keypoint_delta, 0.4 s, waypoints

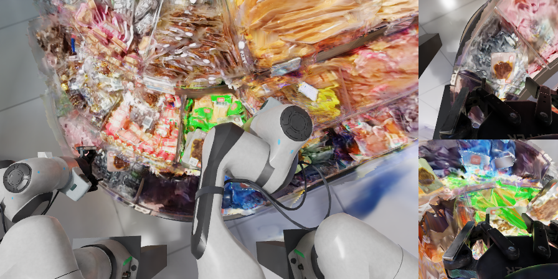R 81 872 252, -23 96 18, -95 -19 -24, 65. L -366 1038 209, 22 94 26, -4 -26 96, 78. Camera 1852, 0 96 28, 100 0 0

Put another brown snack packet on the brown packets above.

R504498494502499496510505498 L499500500501501496502499504
